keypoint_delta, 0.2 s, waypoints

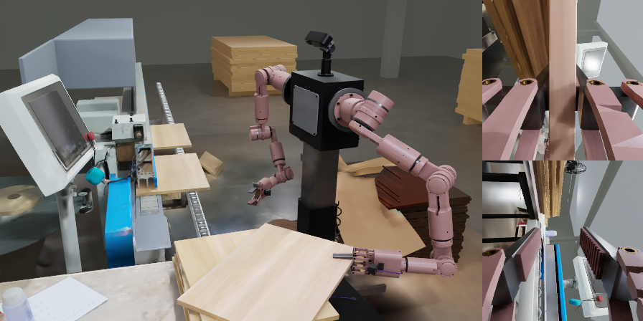R 43 857 1865, -40 -11 -91, 5 -99 9, 44. L 304 792 1256, -99 0 15, 0 -100 0, 15. Camera 923, 0 34 94, 100 0 0

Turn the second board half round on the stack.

R500500500500504499500495500 L499502499500515501500485501
